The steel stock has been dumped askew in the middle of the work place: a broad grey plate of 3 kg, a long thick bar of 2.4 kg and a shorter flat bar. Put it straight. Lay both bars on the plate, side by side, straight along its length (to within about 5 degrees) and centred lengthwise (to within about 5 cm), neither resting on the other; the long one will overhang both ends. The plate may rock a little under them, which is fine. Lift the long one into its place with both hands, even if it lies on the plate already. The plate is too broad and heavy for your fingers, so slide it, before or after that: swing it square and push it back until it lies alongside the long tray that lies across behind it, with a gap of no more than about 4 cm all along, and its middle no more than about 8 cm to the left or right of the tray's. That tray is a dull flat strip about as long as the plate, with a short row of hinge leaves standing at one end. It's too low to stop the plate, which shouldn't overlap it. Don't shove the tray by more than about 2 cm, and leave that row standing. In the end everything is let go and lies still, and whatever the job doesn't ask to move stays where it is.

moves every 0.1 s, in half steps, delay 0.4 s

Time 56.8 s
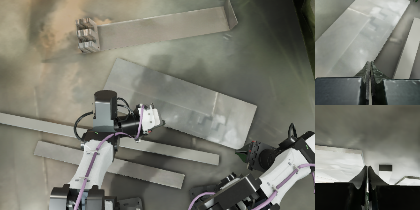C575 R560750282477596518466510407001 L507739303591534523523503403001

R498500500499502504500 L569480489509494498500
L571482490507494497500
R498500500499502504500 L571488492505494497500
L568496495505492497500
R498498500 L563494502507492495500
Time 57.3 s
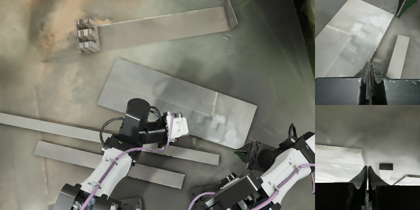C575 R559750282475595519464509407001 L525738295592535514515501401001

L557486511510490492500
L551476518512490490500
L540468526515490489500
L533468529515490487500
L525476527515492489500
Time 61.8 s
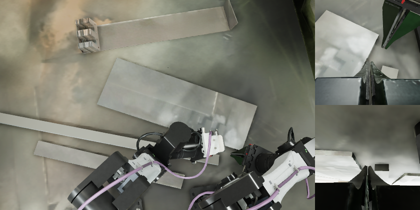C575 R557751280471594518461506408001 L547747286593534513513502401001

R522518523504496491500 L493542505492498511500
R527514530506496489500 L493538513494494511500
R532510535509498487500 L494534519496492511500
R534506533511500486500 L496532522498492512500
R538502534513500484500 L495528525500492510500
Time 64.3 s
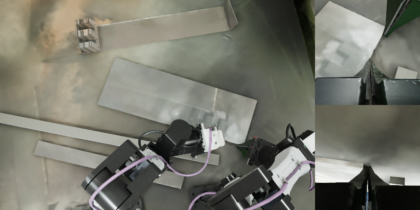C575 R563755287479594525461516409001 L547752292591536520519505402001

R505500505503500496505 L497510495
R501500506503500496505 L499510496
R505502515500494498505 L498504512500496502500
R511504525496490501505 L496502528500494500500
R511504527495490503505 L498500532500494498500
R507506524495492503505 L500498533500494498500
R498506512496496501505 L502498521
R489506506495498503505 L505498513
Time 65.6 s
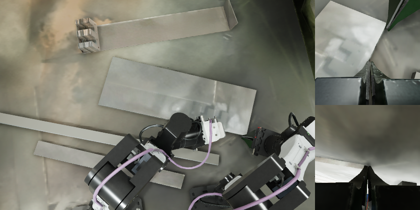C575 R567755294480595526468519407001 L547752299590535525524508403001

R484506507493498505500 L514498511496494497500
R488506510491496502500 L513498515496492497500
R490504510491496502500 L513498517496492497500
R493504513492494500500 L513498519495492497500
R495504513492496500500 L513498519495492497500
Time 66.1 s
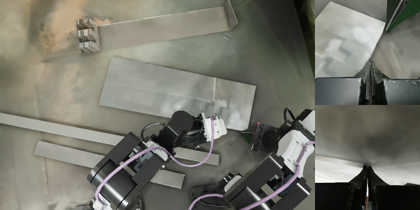C575 R567755297482595526470520407001 L548752301590535527526509404001

R496506518494494499500 L512500521495492497500
R496506520494494499500 L512500523494490499500
R498506522494492501500 L511500525494490499500
R500506522494492501500 L509502526494488499500
R499506524494492501500 L507502526494488499500
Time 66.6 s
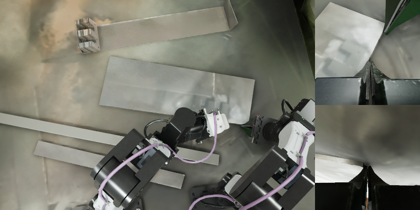C575 R567755303483595525475520405001 L550752306588534532530509405001

R499506524494490501500 L507502526492488498500
R497506524494490501500 L505504525492488498500
R499506526493490503505 L505504527493488496500
R497506524494490501505 L505506525493490496500
R497506524494490501505 L503506525491490496500
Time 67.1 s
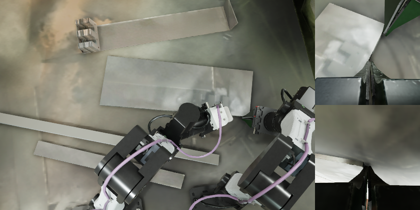C575 R568755309482595524480521404001 L551752311586535537536510407001

R495506524494488501505 L504508523490490498500
R493508523493488503505 L504508523490490498500
R491508523491488502505 L504510521490490498500
R492506521491488502505 L502510521490490498500
R490508520491488502505 L502512519488490498500
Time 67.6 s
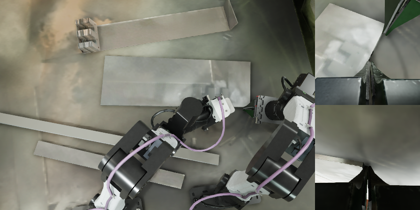C575 R570755317481595523486521403001 L552752318584534543542510410001

R490508520491488502505 L502512519488490498500
R488508520491488502505 L503512517488490498500
R488508520491488502505 L503514517488490500500
R486508520491488504505 L503514517488492500500
R486508520491488504505 L503516517488492500500
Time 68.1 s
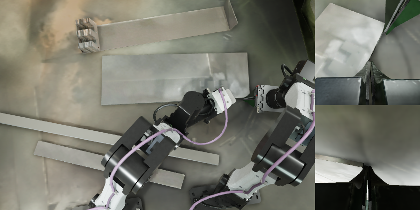C575 R571755325480595523492521403001 L552752324580534549548510413001

R484508519491488504505 L501516515488492498500
R482508519491486504505 L501518515486492497500
R482510507491490504505 L501518504486496497500
R483510505491490504505 L502518502486496497500
R481510502491490504505 L502518498486498497500
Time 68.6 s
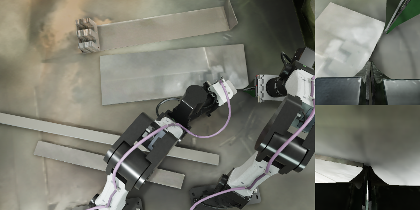C575 R571755333479595522498522402001 L552752331577535554554511417001

R481510504491490504505 L504520501488496500500
R482510500491492504505 L503520496488498500500
R480510498491492504505 L503520496488498500500
R480510498489492504505 L503520495486500497500
R479512502491490504505 L503520496486498497500
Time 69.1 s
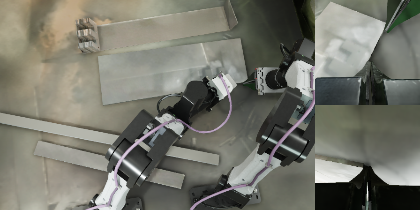C575 R571755337478595521502522402000 L552752335574535557558510419001

R479512502491490504505 L502522498486498497500
R480512496491492504505 L504522493486500497500
R480512490491494504505 L504522489488502498500
R480512486489494504505 L505522485488502500500
R481512484489494504505 L505522485488502500500
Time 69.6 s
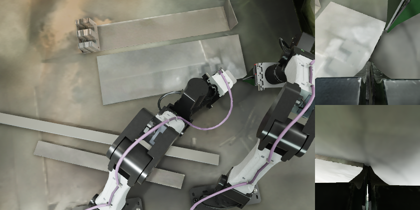C575 R571755341478595521506522403000 L552752338572535560561510421001

R481512484489496504505 L505522485488502500500
R481512484489496504505 L505522485488502500500
R481512484489496504505 L505522483488504500500
R481512484489496504505 L505522483488504500500
R481512482491496504505 L504520482490504500500
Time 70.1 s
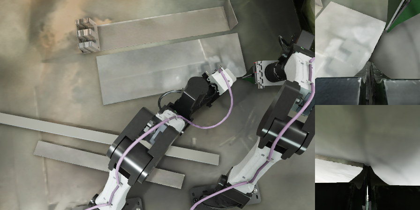C575 R571755342478595521507523403000 L552752339572535561561510422001

R481512482491496504505 L504520482490504500500
R485520452477496502505 L509504485495506497500
R491526423463496501505 L514488491499506494500
R491526423463496501505 L514486491501506494500
R496524409465496501505 L517486475501506494500
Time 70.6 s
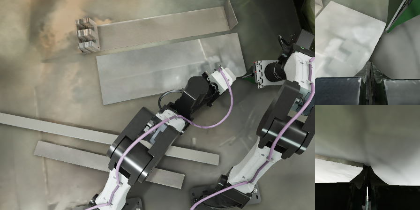C575 R571755342478595521507522403000 L552752339572535561562508422001

R499522394467496502505 L520484459501506494500
R499512384467496502505 L518474451501506494500
R496502375467496502505 L520464443501506496500
R497492383465496501505 L508446440501508496500
R496484397467496502505 L496426448501508496500
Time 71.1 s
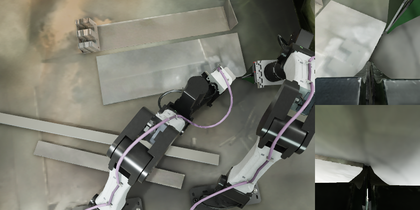C575 R570755342478595520507522403000 L552752339571535561563507423001

R496474409469496502505 L469420449500512500500
R498464416473496501505 L455412450500516502500
R503460421475496501505 L456410453502518500500
R509454426478496498505 L448420453501524506540
R510454429476494495505 L445438446498530512540
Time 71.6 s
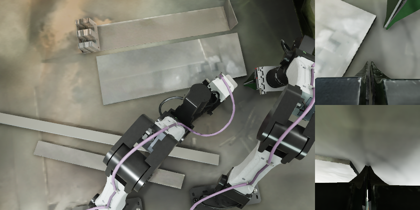C575 R571754336478596516508519402000 L551752331570540559562505422001

R507462426476494497505 L456452446498530512540
R509462424475492491505 L453458442497534514532
R512462421476488487505 L447464436496536518526
R511464423476488487505 L454462444499534514511
R515462425477486483505 L452458444499534514500
